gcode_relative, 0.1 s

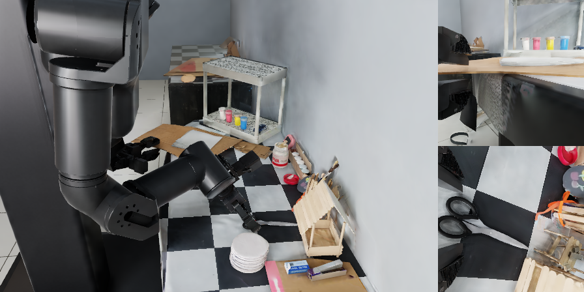R 316 45 7, 52 15 -84, 27 -96 0, 74. L 9 573 0, 67 73 -16, -11 -12 -99, 22. Camera 139 -767 700, 9 88 -47, 99 -10 -1

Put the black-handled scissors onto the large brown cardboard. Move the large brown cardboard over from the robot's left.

T1 G91 G1 X-0.8 Y0.9 Z0.3 A0.5 B-0.2 C-0.2 S47.6
T2 G91 G1 X0.5 Y0.1 Z0.0 A0.0 B0.0 C0.0 S0.0
